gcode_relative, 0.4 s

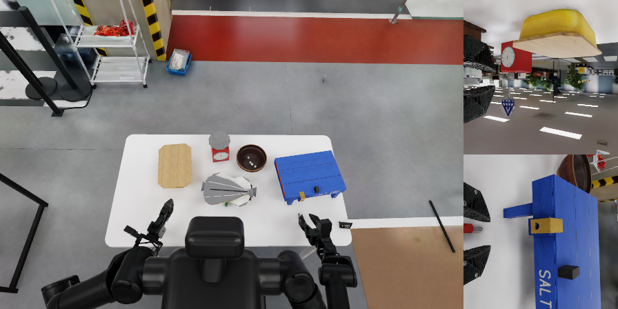R 315 -419 71, 82 13 -56, 15 -99 0, 33. L 355 218 145, 93 -37 0, 0 0 100, 20. Camera -88 -32 1374, 49 -2 -87, 0 -100 2

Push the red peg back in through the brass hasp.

T1 G91 G1 X-5.3 Y5.0 Z-11.8 A-0.5 B3.3 C-0.4 S34.4
T2 G91 G1 X0.0 Y0.0 Z0.0 A0.0 B0.0 C0.0 S20.6
